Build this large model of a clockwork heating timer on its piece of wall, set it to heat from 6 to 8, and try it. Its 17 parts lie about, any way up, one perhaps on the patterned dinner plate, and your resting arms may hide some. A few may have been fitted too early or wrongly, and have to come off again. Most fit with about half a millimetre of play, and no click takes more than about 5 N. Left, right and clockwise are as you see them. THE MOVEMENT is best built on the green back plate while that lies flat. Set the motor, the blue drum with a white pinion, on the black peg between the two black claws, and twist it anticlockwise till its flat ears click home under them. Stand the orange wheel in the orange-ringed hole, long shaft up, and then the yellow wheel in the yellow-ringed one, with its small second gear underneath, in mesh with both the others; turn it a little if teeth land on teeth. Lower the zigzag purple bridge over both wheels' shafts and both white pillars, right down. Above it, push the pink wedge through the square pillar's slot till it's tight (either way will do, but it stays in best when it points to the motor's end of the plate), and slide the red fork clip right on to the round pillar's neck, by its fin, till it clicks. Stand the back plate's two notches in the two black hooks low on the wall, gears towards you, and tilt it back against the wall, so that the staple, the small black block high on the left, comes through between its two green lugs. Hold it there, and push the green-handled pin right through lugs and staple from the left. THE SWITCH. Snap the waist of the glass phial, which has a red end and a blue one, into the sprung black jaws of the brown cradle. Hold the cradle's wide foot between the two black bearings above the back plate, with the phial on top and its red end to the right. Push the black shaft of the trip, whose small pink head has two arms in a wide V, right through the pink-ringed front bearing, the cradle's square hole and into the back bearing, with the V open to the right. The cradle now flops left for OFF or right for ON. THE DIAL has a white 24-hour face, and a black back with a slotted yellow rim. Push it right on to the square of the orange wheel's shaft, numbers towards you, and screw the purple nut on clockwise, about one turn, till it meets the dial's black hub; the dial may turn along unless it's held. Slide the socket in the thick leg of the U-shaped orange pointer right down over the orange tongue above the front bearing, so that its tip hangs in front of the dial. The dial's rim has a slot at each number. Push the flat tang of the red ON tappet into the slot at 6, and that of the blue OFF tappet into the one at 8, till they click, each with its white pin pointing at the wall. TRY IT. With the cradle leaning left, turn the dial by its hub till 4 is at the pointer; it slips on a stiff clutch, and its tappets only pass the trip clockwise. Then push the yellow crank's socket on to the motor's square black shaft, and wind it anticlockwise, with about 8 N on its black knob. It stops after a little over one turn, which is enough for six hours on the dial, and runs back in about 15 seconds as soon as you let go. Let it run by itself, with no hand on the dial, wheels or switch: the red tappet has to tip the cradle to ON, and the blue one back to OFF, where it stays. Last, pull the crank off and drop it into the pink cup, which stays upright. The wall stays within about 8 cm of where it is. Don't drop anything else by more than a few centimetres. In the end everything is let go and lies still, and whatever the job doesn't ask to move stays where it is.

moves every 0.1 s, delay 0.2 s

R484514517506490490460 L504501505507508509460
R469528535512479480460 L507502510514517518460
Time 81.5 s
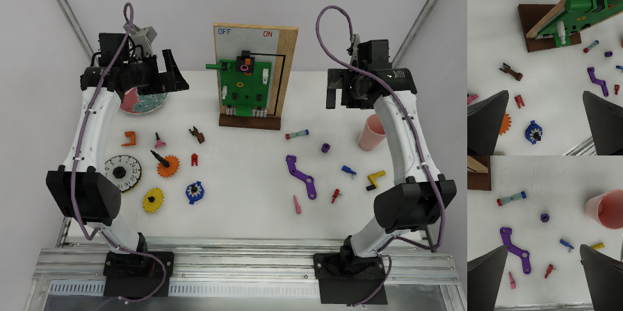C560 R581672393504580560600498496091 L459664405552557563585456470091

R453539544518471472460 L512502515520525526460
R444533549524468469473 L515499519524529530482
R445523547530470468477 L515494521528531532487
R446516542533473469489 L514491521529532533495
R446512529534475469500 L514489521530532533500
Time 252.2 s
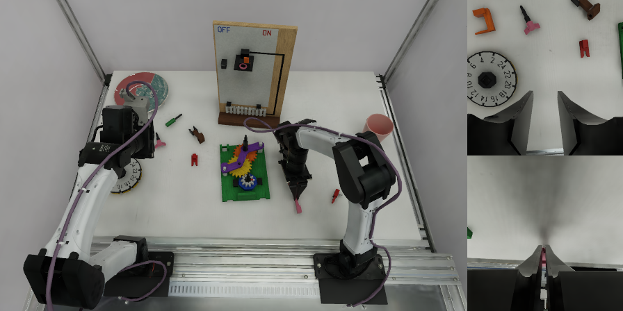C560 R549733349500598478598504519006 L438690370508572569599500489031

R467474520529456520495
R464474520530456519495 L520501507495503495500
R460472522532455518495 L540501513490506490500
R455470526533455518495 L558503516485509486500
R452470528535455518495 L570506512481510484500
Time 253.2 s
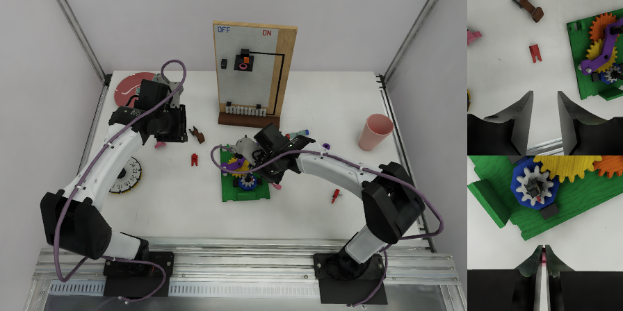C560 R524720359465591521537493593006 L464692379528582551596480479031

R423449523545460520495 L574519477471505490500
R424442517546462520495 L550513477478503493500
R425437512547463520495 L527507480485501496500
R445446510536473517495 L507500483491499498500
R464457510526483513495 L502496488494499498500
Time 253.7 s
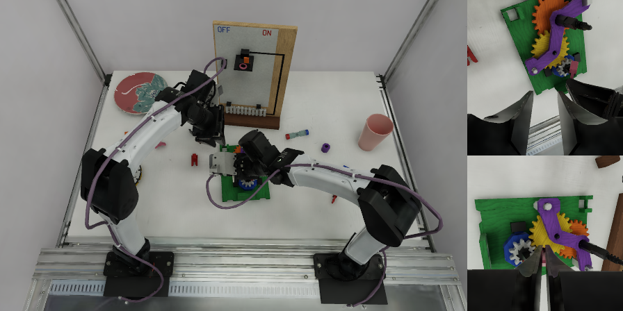C560 R501712364439573532495456590006 L491699378540588525591465479031

R480470510516491510495 L501496491495500498500
R488478508511495507495 L500496492496500498500
R490481506508496507495 L501496493497501499500
R491483505506497506495 L501498494
R492484504505498506495 L500498497
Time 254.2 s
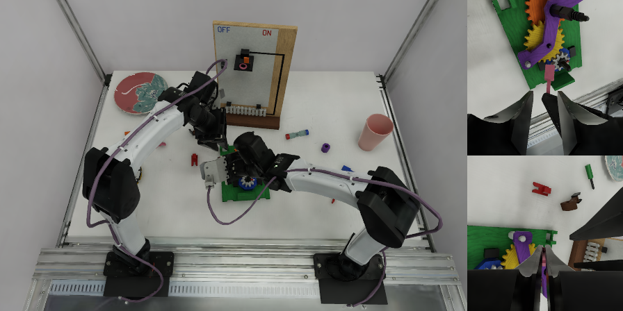C560 R491704365428561534484438577006 L492699375541589521591463481031

R494486503504499505495
R496489502503499504495
R499493501
R500496500
R502497500
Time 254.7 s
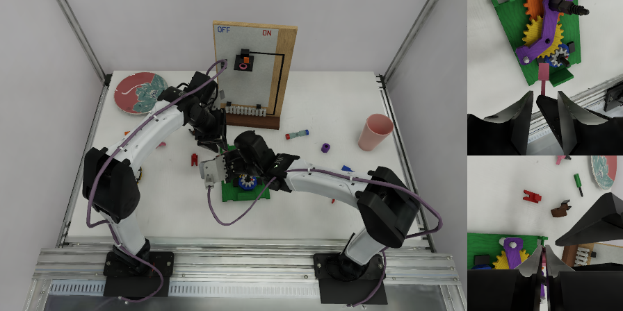C560 R489701366425555535485433573006 L492698374541589519591462482031

R502497500
R502497500
R502498500
R502499500
hold
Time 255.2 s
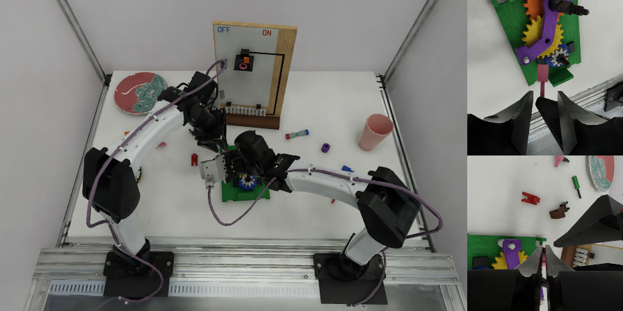C560 R489700366424554535486433573006 L492698374541589519591462482031

hold
R501502500
R501502500
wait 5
L504506502
L506511504501500499500
L508515506
L508519505501500499500
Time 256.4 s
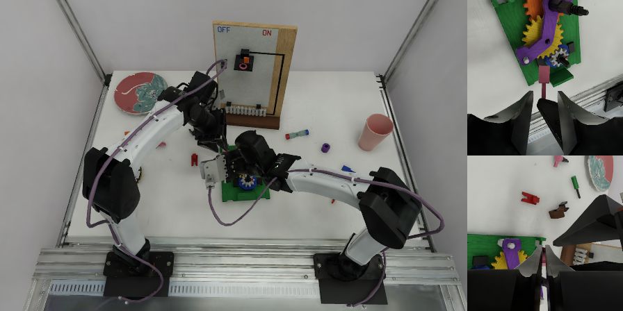C560 R489700366424555535486433573006 L492698374541589519591462482031

L506521501
L505523498
L506522498497500501500
L507523498497500501500
L507525497496500502500
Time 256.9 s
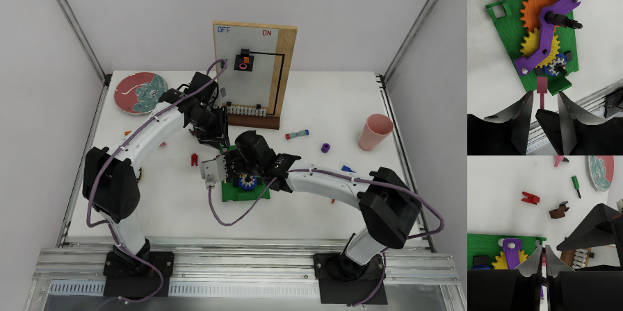C560 R489700366424555535486433573006 L493699377544587523590461480031

L507527496495500502500
L505526496495500502500
L503525495495499503500
L502523495495499503500
L502521495495499503500
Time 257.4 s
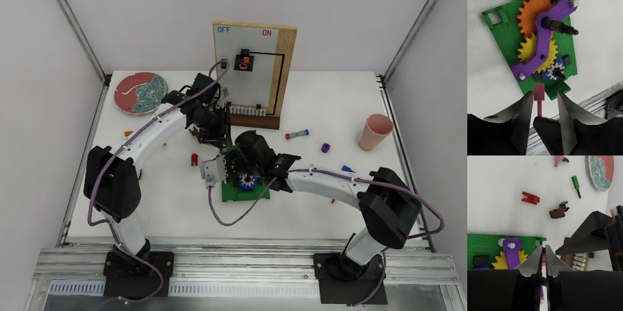C560 R489700366424555535486433573006 L495701378545586524589460478031

L501521495495499503500
L501522494494499503500
L500520495495500503500
L500513496496500502500
L499504499
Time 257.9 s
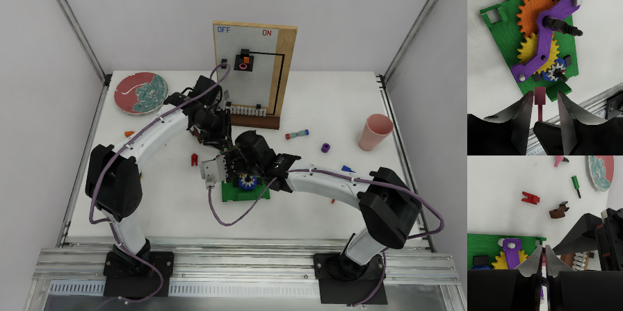C560 R489700366424555535486433573006 L496705377543588521590461480031

hold
L500498500
L500498500
L500498500
L500498500
L500498500
L500498500
L500498500
L500498500
L500498500
L500498500
L500498500
L500498500
L500498500
L500498500
hold
L500497501
L499496501
L500497501
L500497501
L500496501
L500496501
L500496501
L500497501
L500497501
L500497501
L499498500
hold
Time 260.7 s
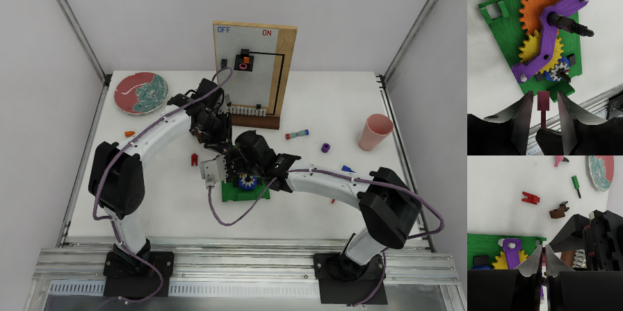C560 R489700366424555535486433573006 L496706377543588520590461481031

hold
hold
L499500500500500500470
L499500500500500500470
L500500500500500500480
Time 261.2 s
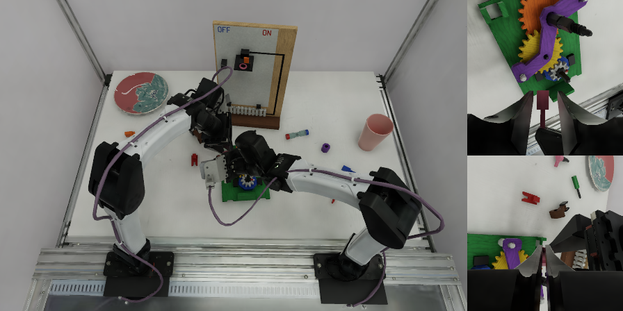C560 R489700366424555535486433573006 L496706377543588520590461481025

L500500500500500500487
L500500500500500500487
L500500500500500500487
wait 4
R500500500500501500514
R500500500500501500513
R500500500500501500512
hold
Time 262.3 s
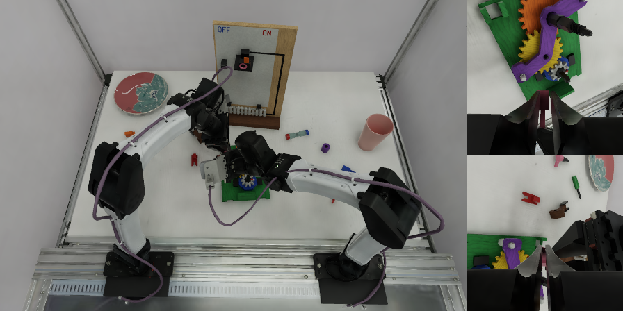C560 R489700366424555535486433573018 L496706377543588520590461481014

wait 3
R510493497
R519487492
R528481487
R534476483
R527483488
R518495492
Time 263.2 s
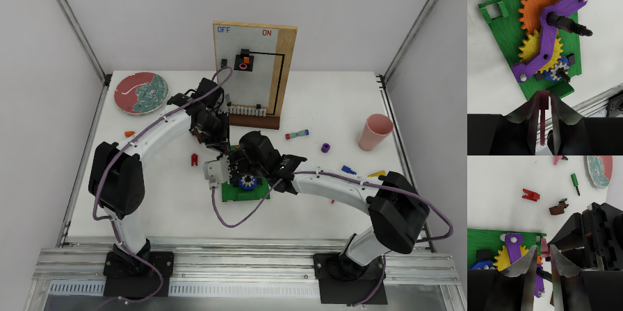C560 R494695363424553537488432573018 L496706377543588520590461481014

R509509494497498496500
R506515494497497495500
R505513495497497496500
R504511495498497497500
R503509496498497498500
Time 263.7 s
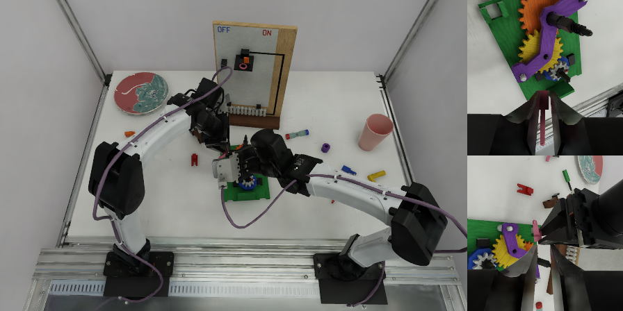C560 R497691363424552538489432572018 L496706377543588520590461481014

R502506496
R500501498
hold
R499498500
R500498500
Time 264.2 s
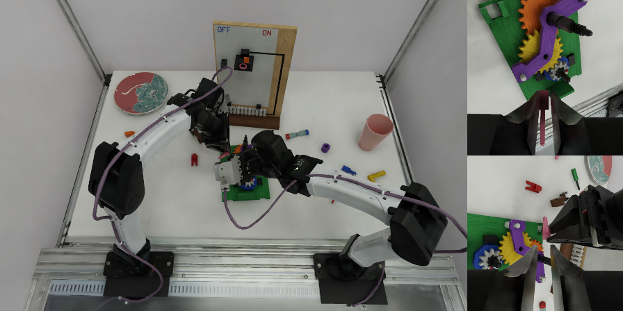C560 R498694361424555535485434573018 L496706377543588520590461481014

R500498501
R500498501
R500498501
R500498501
hold
R500498501
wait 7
R517515503500499499488
R535532506499497499488
R547550505497494499492
R546554500497491501500
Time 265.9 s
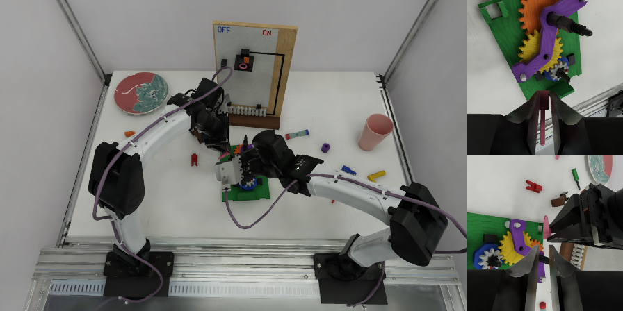C560 R501696362424556534485434574009 L496706377543588520590461481014

R532554493498487505500 L517483489501499501490
R523554489499485508500 L533466478
R519552483500484510500 L546450466502499502490
R518553478499484511500 L550443458
R509532481501486510500 L540449453500496503490
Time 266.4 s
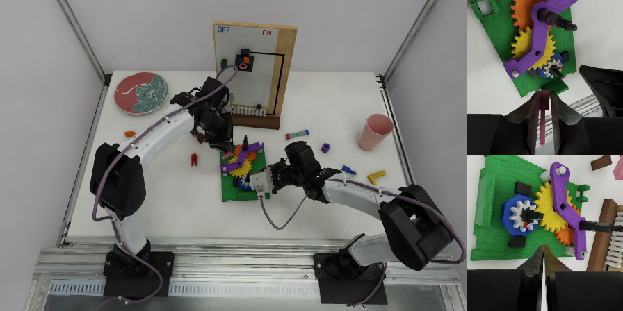C560 R522720362424559527482441579003 L501701374542588521590462479014

R497510489503489509500 L529457453499494504490
R488492498506491507500 L522476471502491506490
R489492499504494505500 L519492490506490507490
R493498496501495503500 L518517524512488509490
R495501495499496502500 L519537551516486510490
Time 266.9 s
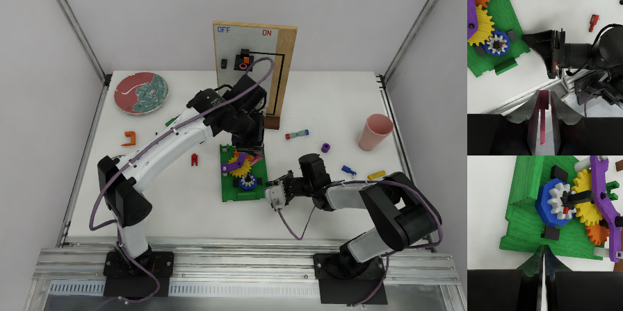C560 R527731358417553520479439576003 L520678357545585526588461475014

R497503495499497501500 L520554570520485511490
R498504496 L521558580523485510490
R500504497 L516555582526485509490
R501503498 L512553582527485509490
R501502499 L505552580527485509490
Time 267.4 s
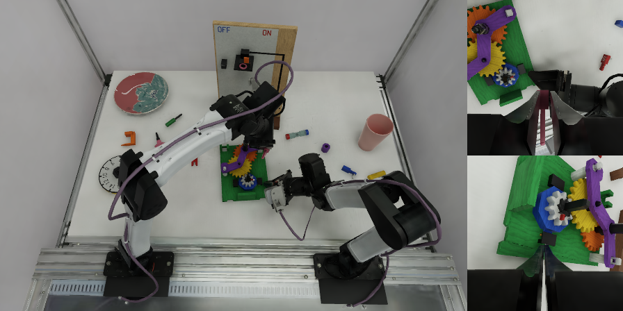C560 R525730357415551517478438575003 L526690372532583545594474480014

R501502499 L500551579527484509490
R501502499 L493551574526483510490
R501502499 L490550570526482510490
R501502499 L484549564526481511490
R501502499 L480549559525481511490
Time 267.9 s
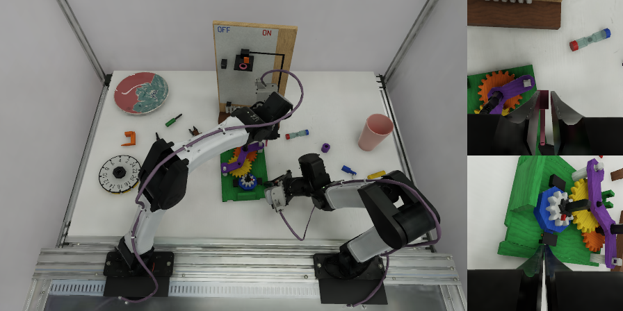C560 R525730357415551517478438575003 L528708396517570569599487489014

R501502499 L482535542519485508490
L486521528513489505490
L489508517509492503490
L493503512507494502490
L493507508505495503490
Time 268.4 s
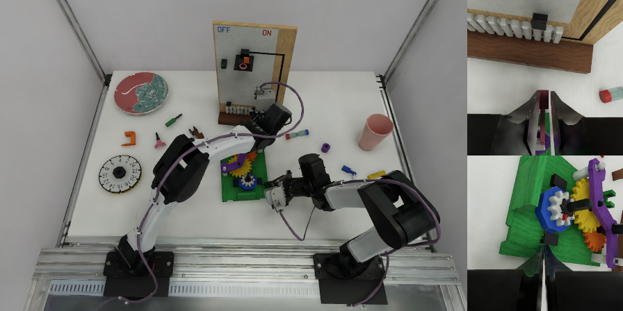C560 R525731357416551517478438576003 L525720410501555583600497501014

L492509506503496503490
L493511505502497503490
L494513502500498503490
L495513500499499503490
L496509499
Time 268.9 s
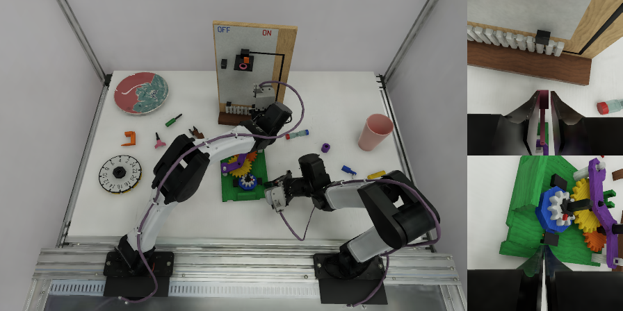C560 R525731357416551517478438576003 L524719412498551586600497504014

L499503499
hold
L501497500
L501497500
L501497500
L501497500
L501497500
L501497500
L501497500
L501497500
L501498500
L501498500
L501498500
L501497500
L501498500
R500503500 L501498500
R500507500 L501498500
R500509500 L501498500
R499508502 L501498500
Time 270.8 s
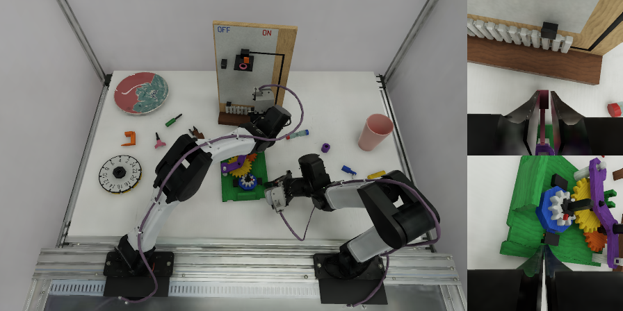C560 R526732357416551516478439576003 L523722412496552585600500505014

R501509500499501499500 L501498500
R505514496496502497500 L501498500
R508518491493502495500 L501498500
R510521489491503494500
R511523488490503493500
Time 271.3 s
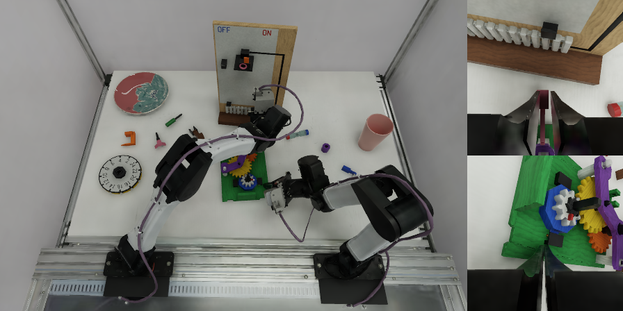C560 R525733357415550517478438576003 L523722412496552585600500505014

R511523487490503493500 L501498500
R512526486489503492500 L501498500
R514528484488504491500 L501498500
R515530483486504491500
R515532481485504490500
R515532482485504490500
R515532482485504490500
R515532482486504490500
